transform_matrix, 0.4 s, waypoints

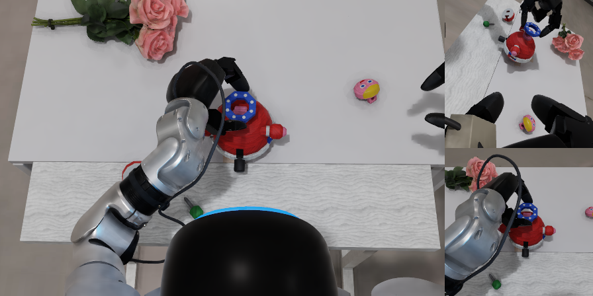R 299 -250 204, 13 82 -55, 89 15 43, 31, tips -10 57 127, -14 96 124, -48 36 55. L 337 10 134, -5 -70 -71, 100 -9 1, 48, tips 22 55 125, 21 112 131, 51 47 52. Camera -1 2 845, 35 5 -93, -1 -100 -6
right matrix: -0.437 0.890 0.130 0.299 0.546 0.148 0.824 -0.250 0.714 0.432 -0.551 0.204; gripper: 0.031; thumb: -0.010 0.057 0.127; index: -0.014 0.096 0.124; middle: -0.048 0.036 0.055
left matrix: 0.073 0.996 -0.054 0.337 0.705 -0.090 -0.703 0.010 -0.705 0.013 -0.709 0.134; gripper: 0.048; thumb: 0.022 0.055 0.125; index: 0.021 0.112 0.131; middle: 0.051 0.047 0.052

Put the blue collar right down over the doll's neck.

right matrix: -0.438 0.890 0.130 0.299 0.547 0.149 0.824 -0.250 0.713 0.432 -0.552 0.204; gripper: 0.037; thumb: -0.010 0.058 0.127; index: -0.014 0.095 0.124
left matrix: 0.070 0.996 -0.064 0.335 0.705 -0.094 -0.703 0.009 -0.706 0.004 -0.708 0.125; gripper: 0.000; index: 0.021 0.113 0.131
